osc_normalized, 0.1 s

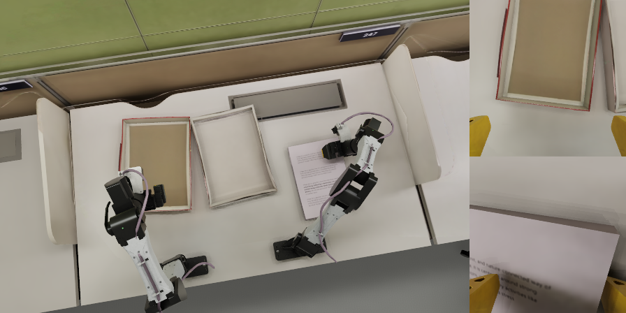R 351 -447 27, 16 36 -92, 12 -93 -35, 78. L 269 274 315, 45 -1 -89, -1 -100 1, 94. Camera 81 10 1431, 22 -4 -98, -18 -98 0

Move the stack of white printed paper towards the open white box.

[0.000, -0.005, -0.002, -0.007, 0.002, -0.002, -0.65, 0.000, 0.000, 0.000, 0.000, 0.000, 0.000, -1.00]
